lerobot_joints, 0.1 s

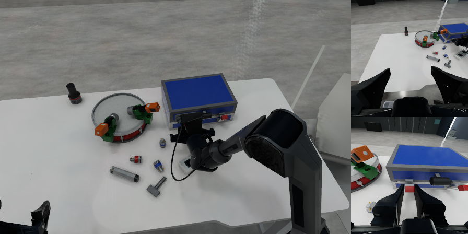R joints 41 118 -47 48 -47 -21, 413 -92 64, 90 9 -43, 10 -100 0, 22. L joints 0 0 -27 0 66 0, 98 303 223, 82 3 -57, 4 -100 0, 99. Camera -107 13 723, 65 -8 -76, -10 -99 2
{"right_j1.pos": 41.4, "right_j2.pos": 118.0, "right_j3.pos": -47.4, "right_j4.pos": 47.9, "right_j5.pos": -47.4, "right_j6.pos": -21.1, "right_grip.pos": 22, "left_j1.pos": -0.1, "left_j2.pos": -0.5, "left_j3.pos": -27.0, "left_j4.pos": 0.0, "left_j5.pos": 65.8, "left_j6.pos": -0.1, "left_grip.pos": 100}

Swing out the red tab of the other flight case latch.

{"right_j1.pos": 42.0, "right_j2.pos": 118.2, "right_j3.pos": -46.0, "right_j4.pos": 47.6, "right_j5.pos": -47.7, "right_j6.pos": -20.2, "right_grip.pos": 40, "left_j1.pos": -0.1, "left_j2.pos": -0.5, "left_j3.pos": -27.0, "left_j4.pos": 0.0, "left_j5.pos": 65.8, "left_j6.pos": -0.1, "left_grip.pos": 100}
